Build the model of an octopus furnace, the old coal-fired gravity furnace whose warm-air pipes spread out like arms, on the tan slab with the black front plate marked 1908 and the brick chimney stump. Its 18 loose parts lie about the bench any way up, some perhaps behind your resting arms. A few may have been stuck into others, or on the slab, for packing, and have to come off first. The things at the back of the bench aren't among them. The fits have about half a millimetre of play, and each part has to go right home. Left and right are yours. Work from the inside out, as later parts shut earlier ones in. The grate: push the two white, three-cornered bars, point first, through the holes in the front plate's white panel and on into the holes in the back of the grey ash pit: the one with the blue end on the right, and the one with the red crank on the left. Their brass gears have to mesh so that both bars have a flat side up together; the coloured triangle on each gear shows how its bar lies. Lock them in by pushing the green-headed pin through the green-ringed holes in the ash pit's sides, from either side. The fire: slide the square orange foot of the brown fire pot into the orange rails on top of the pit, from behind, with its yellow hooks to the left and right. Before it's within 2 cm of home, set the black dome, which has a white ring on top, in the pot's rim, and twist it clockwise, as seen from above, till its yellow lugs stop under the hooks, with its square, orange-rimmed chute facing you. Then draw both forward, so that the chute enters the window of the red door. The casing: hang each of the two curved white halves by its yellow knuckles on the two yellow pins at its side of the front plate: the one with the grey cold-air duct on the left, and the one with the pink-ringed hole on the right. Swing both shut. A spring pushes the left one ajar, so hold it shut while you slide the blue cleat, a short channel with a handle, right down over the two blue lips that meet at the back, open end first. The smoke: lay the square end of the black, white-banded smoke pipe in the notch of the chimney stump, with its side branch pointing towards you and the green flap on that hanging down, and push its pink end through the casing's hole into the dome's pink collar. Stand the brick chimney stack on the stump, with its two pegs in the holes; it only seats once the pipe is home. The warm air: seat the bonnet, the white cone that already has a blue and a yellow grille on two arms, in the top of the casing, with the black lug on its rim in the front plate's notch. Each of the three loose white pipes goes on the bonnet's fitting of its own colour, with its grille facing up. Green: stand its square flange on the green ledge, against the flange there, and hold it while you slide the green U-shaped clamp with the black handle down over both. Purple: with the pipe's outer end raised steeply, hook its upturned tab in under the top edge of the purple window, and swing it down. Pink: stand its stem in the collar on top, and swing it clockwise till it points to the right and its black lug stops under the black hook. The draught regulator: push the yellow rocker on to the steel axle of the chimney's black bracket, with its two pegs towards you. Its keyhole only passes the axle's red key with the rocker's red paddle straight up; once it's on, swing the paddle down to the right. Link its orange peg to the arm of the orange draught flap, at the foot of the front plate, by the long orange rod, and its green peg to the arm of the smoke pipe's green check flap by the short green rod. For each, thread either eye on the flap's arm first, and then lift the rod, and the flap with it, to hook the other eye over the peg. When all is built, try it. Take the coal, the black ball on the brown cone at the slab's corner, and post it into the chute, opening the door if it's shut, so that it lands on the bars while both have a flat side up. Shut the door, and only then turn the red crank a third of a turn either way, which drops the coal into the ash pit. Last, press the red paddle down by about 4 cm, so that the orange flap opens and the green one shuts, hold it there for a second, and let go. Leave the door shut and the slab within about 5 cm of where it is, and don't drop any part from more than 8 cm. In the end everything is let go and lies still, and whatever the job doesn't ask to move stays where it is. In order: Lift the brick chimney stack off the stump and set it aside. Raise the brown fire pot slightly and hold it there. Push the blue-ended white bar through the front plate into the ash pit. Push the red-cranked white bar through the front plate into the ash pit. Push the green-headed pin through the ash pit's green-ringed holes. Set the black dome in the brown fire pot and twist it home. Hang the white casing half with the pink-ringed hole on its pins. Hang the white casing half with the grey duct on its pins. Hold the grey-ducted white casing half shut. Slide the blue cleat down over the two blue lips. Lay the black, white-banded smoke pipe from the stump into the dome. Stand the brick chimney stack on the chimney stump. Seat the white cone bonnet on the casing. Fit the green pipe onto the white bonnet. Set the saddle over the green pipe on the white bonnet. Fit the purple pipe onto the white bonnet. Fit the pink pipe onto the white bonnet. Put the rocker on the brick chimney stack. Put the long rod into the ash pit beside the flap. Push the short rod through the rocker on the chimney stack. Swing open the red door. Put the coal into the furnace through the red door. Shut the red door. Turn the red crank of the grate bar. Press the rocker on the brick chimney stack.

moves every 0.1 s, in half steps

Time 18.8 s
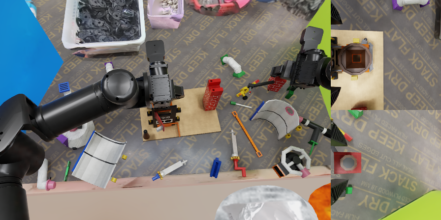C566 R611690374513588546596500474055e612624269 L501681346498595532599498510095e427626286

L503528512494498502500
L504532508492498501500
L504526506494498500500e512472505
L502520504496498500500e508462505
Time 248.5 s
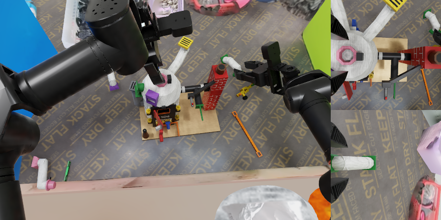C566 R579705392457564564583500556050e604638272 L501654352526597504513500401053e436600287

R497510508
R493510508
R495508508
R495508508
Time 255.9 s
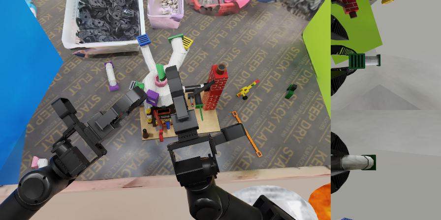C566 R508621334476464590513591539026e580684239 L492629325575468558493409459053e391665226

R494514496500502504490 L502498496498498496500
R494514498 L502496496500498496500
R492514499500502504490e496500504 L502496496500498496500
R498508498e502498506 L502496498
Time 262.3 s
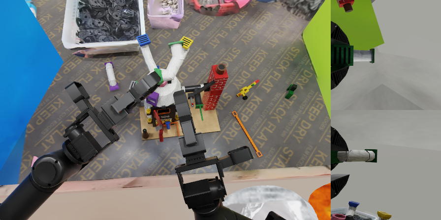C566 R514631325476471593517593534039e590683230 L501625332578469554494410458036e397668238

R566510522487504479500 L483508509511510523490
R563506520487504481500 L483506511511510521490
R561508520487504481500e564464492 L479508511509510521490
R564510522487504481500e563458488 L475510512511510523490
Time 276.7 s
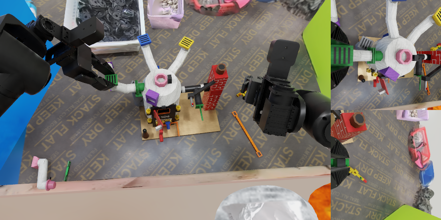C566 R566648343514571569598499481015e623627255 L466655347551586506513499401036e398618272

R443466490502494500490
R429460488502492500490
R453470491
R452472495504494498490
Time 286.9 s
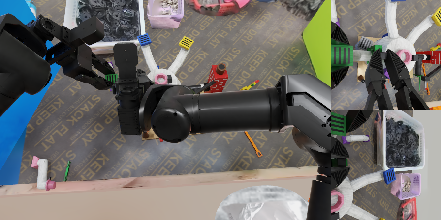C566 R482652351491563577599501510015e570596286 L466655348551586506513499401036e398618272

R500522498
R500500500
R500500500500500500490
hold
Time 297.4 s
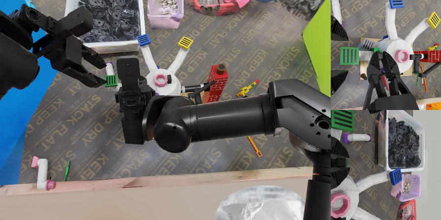C566 R482659350490560580599501512015e570600287 L462648347551586506512499401050e397614271

R500508500
R502510500
R502510500
R502510500
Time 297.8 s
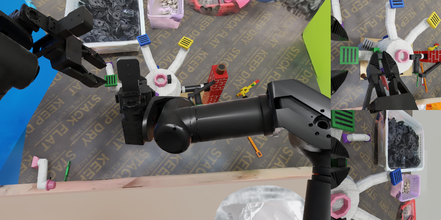C566 R482659350490559580599501512015e570601287 L462648347551586506512499401050e397614271

R500500500
hold
hold
hold
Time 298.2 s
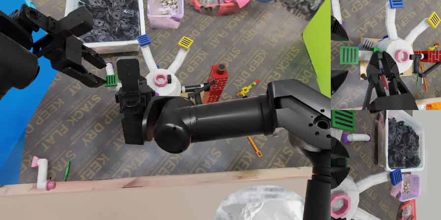C566 R482659350490559580599501512015e569601287 L462648347551586506512499401050e397614271

hold
R500500500500500500516
R500500500500500500516
R500500500500500500514
R500498502502500500506
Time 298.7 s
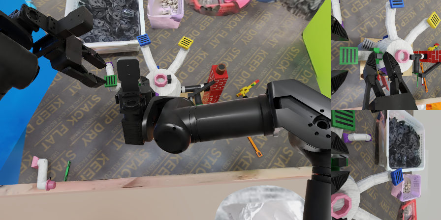C566 R482660350490559580599500512029e569601287 L462648347551586506512499401050e397614271

hold
hold
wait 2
R501492492
R501486482
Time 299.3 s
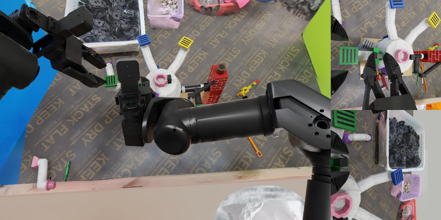C566 R482659349491559580599500512029e570600287 L462648347551586506512499401050e397614271

R504472468
R505462458
R502472472
R499488492
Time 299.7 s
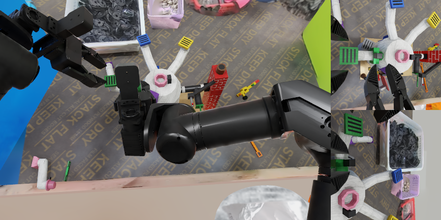C566 R483655343490559580599500512029e571598286 L462648347551586506512499401050e397614271

R502496502
R502496502
R502496502
R502496502
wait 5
R510488493496494506500 L496496506506504504500
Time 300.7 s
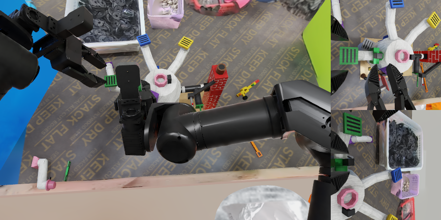C566 R483654343490559580599500512029e572598286 L462648347551586506512499401050e397614271

R521476487495490514500 L495492512514508507500
R537460484495486520500 L491488519521512511500
R540454473494480524500 L487486523525514512500
R531464482495486516500 L491490515517510509500
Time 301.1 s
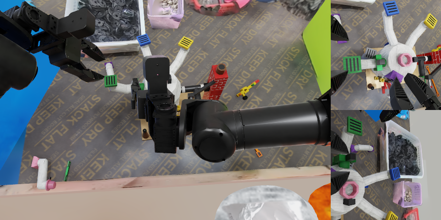C566 R490647340473560575596515522029e591597281 L460646351545588514503515401050e396614270

R529464482495486516500 L491496515519510509500
R532458474495480522500 L489502521525514510500
R535462486499488518500 L491504515516510507500
R531466482499486518524 L493516512515510509500
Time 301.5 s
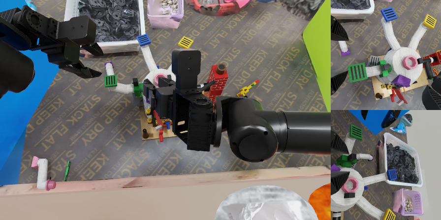C566 R496640336457557570590528532032e605598272 L459645355541588523494528404050e394614268

R534458474497480522524 L491524521523514513500
R535464488499488518519 L493524512517510509500
R531464484499488518507e553522453 L491528513516510507500
R537458476499482522500 L489530519523514511500
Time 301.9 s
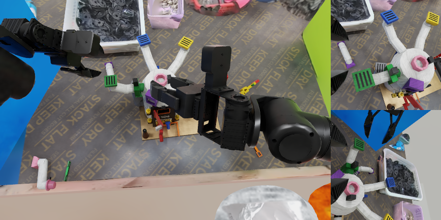C566 R502633332444552564583539540053e616600263 L458649358538587532485540409050e393616266

R537464486499488518500 L489530513515510509500
R535466482501486516500 L493528512515510509500
R539458476501482520500 L491530519523514511500
R539460488501488518500 L491530511517510509500
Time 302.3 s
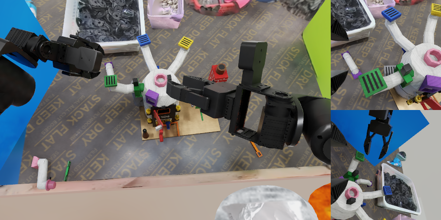C566 R510624327429542556570551550053e627604249 L455655363534584542473552419050e390619264

R537460488501488518500 L491534511514510507500
R541456479503484520500 L493536518521514509500
R543460487503488518500 L489538513517510509500
R522480497501494508500 L489544515519510511500
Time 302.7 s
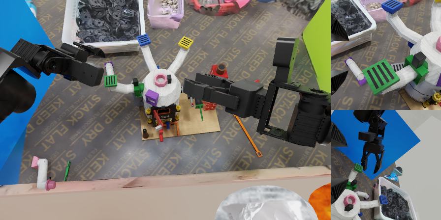C566 R517617323419532550558558557053e631606241 L454660366533581549464559427050e389621262

R506494502 L489548521525516512500
L487562519525518514500
L483562523527516514500
L485568521525516514500
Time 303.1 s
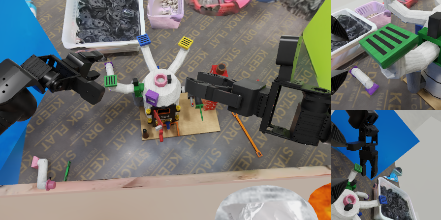C566 R518616324419532549558559557053e632606240 L452671372532571563449569449050e388625260

L485576519523514513500
L489554511514508507500e500528494
L490556507512508507500e502530496
L493558516516510507500
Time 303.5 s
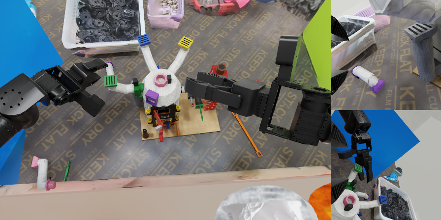C566 R518616324419532549557559557053e632606240 L450682375533564569440571463050e388630259

L491570513515510509500
L492548504508506505500
L494538504506504504500
L497534508508506503500
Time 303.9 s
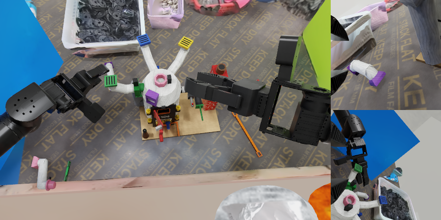C566 R518616324419532549557559557053e632606240 L449691377534560573436571472050e389633259

L496540504506506504500
L496532504506504504500
L498524504506502504500
L498520502
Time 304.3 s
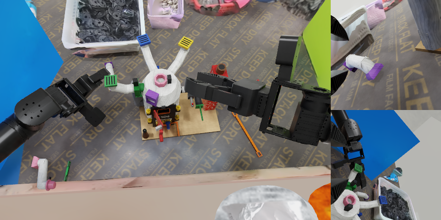C566 R518616324419532549557559557053e632606240 L449696378535557574433571477050e390635260

L498516502502502502500
L498514502
L498514502502502500500
L498514502504502502500
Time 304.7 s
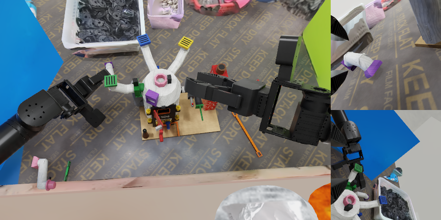C566 R518616324419532549557559557053e632606240 L448698379535556575432571479050e391636260

L498514500
L500510500
L500504500
hold
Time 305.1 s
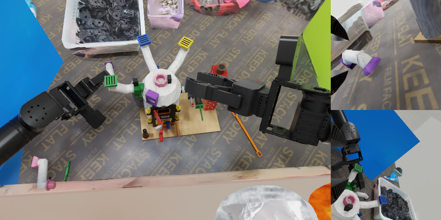C566 R518616324419532549557559557053e632606240 L448700379535556575432570480050e391637261

hold
L502508506
L507514512
L509520519502500500500
L509522521
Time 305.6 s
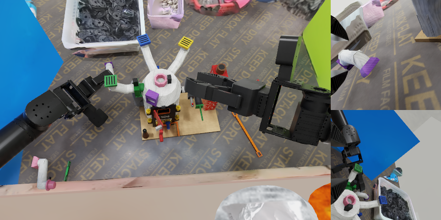C566 R518616324419532549557559557053e632606240 L450703382535555576432570481050e394638263

L507520520
L503512510
L502508508
L505510510
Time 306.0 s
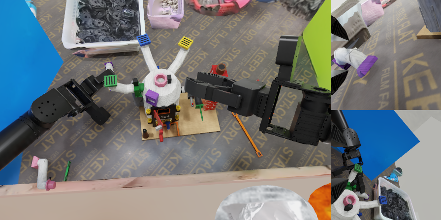C566 R518616324419532549557559557053e632606240 L451705385535555576432570480050e397640265

L507510512
L505510512
L505510512
L505508510
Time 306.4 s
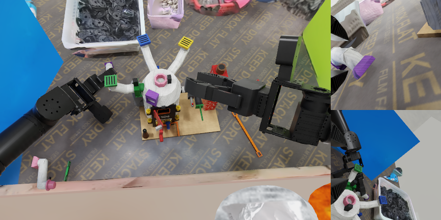C566 R518616324419532549557559557053e632606240 L452707387535555576432570480050e399641267

L502504506500500500460
L500500502500500500460
L500500500500500498460
L500500500500500500475
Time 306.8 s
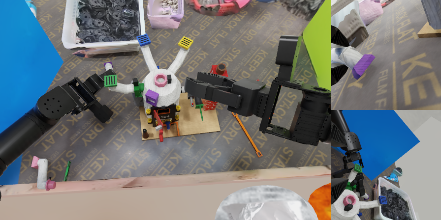C566 R518616324419532549557559557053e632606240 L452707387535555576432571481026e400641268

L500500500500500500475
L500500498500500500475
hold
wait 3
R499498508496500502500 L500474498500500498490
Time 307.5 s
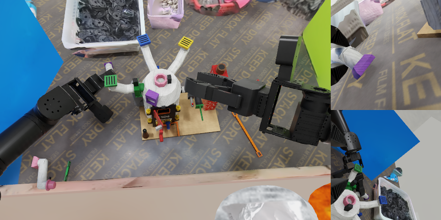C566 R517616324419532549557559557053e631606241 L452707387535555576432570480026e399640267

R499496514490502507500 L502448496500500496490
R499496520487502509500 L508424496503500488490
R499498522487502511500 L513416491505500482490
R499500522485502511500 L513420487505500482490
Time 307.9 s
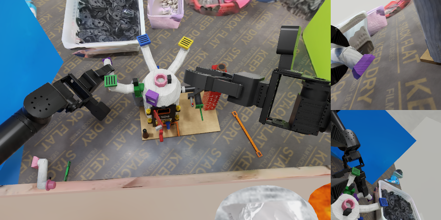C566 R517614327417530547554566552053e630605243 L453696385539552576437575480026e395638265

R501502516488502507500 L508444494503500488490
R501502516490502505500 L509444491503500486490
R499500518486502507500 L513434485505500480490
R499500522485504509500 L515420483506500476490
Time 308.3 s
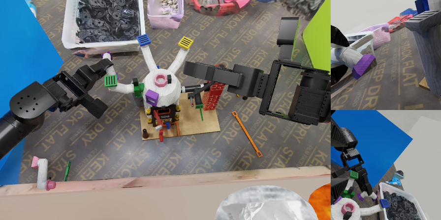C566 R516613330416529545550573546053e629605246 L455684383544546577446582482026e391635261

R501504518490502507500 L509448487503500484490
R502506508 L509448487503500484490
R502506502 L513436483503498480490
R502506500 L515422483504498476490
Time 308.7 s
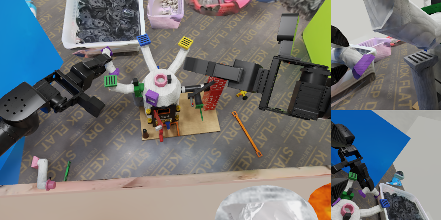C566 R517612332415528545548576543053e629605247 L457671379550537578460590483026e387633256

R502506502 L513446487505500484490
R502506502 L511448487505500482490
R502506502 L515438481502498472490
R500504500 L513438483502498474490
